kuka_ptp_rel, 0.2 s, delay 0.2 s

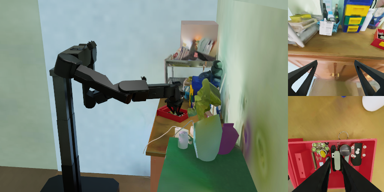R joints -69 8 64 -37 -58 27 71, 629 -56 31, 16 21 -96, 80 -60 0, 28. L joints -1 -4 3 112 6 1 -42, 450 235 41, 94 2 -35, 3 -100 2, 99. Camera 605 -1768 761, -10 93 -34, 99 10 0

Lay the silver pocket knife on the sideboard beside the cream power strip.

R: PTP_REL {A1 0.06, A2 0.02, A3 -0.03, A4 -0.07, A5 0.02, A6 -0.03, A7 0.02}
R: GRIP(29.1)
